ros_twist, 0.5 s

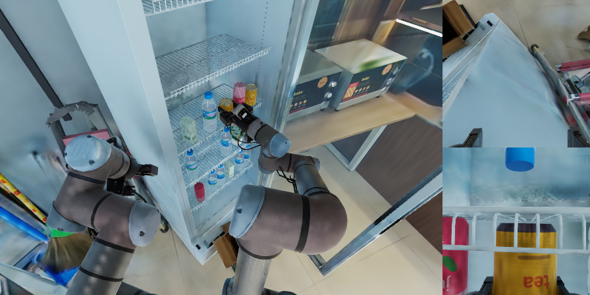R 677 -36 1124, 80 60 0, -60 80 0, 62. L 373 268 1071, 48 1 -88, 2 100 2, 87. Camera -71 -9 1666, 68 -1 -73, -2 -100 -1

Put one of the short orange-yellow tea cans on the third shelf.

right_twist: {linear: {x: 0.000, y: 0.000, z: 0.000}, angular: {x: 0.00, y: 0.00, z: 0.00}}
right_gripper: {position: 0.021}
left_twist: {linear: {x: 0.000, y: 0.000, z: 0.000}, angular: {x: 0.00, y: 0.00, z: 0.00}}
left_gripper: {position: 0.087}
